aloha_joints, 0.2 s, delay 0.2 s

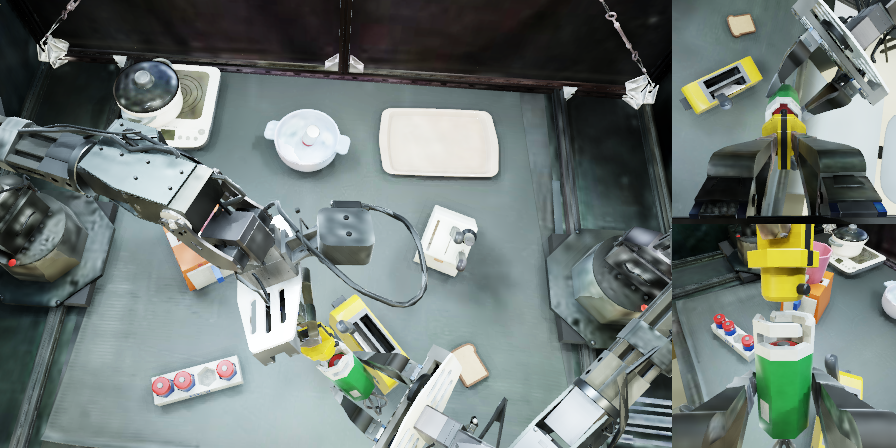R joints 48 11 10 -63 71 -77, -201 -44 219, 44 73 -53, 86 -51 2, 38. L joints -18 8 -18 -6 69 -34, -174 2 307, -25 -46 -85, -91 -18 36, 10. Camera -305 -25 877, 41 1 -91, 7 -100 2
[-0.311, 0.142, -0.319, -0.105, 1.201, -0.586, 0.16, 0.845, 0.197, 0.167, -1.095, 1.237, -1.344, 0.63]

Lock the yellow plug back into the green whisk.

[-0.305, 0.157, -0.312, -0.124, 1.184, -0.563, 0.00, 0.845, 0.197, 0.167, -1.095, 1.237, -1.344, 0.00]
